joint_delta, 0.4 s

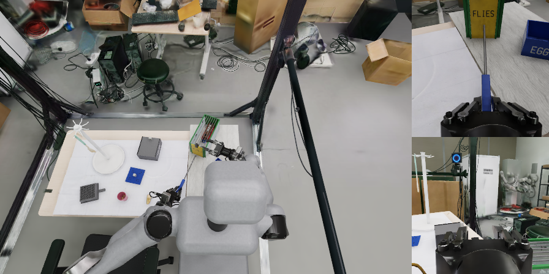R joints -60 74 17 107 11 -16 -48, 468 63 206, 44 89 -10, 90 -44 1, 45. L joints 129 -35 -34 -137 -36 13 -15, 251 202 43, 67 -30 -68, -40 -92 1, 16. Camera -105 30 1365, 47 1 -88, 1 -100 -1

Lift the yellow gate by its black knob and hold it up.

R490508529475451501424501 L500500500500500500500484
